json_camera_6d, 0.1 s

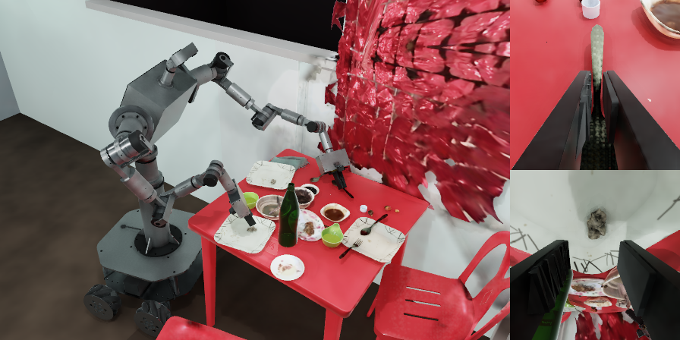R -19 196 1817, 42 71 57, -23 -52 82, 44. L 400 73 2068, 31 94 -15, -90 24 -36, 10. Camera 1259, 0 -83 -56
{"right": {"position": [-0.019, 0.196, 1.817], "rotation": [-0.881, 0.470, 0.058, -0.226, -0.525, 0.821], "gripper": 0.044}, "left": {"position": [0.400, 0.073, 2.068], "rotation": [0.297, -0.247, -0.922, -0.902, 0.245, -0.356], "gripper": 0.010}}

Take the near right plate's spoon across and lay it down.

{"right": {"position": [-0.020, 0.196, 1.817], "rotation": [-0.880, 0.472, 0.054, -0.230, -0.524, 0.820], "gripper": 0.044}, "left": {"position": [0.401, 0.081, 2.070], "rotation": [0.297, -0.248, -0.922, -0.901, 0.246, -0.356], "gripper": 0.000}}
